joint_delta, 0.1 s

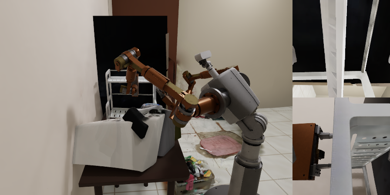R joints 25 69 -28 -93 -77 98 133, 768 -82 243, 54 42 73, 64 -76 -4, 76. L joints 107 -72 -102 -86 57 55 77, 893 28 313, 58 -81 -3, 2 -3 100, 75. Base. Camera -166 1290 779, 57 -75 -34, -80 -61 0

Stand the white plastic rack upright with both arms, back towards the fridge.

R500483488460488516478499 L477521514458510514512499 B500500500
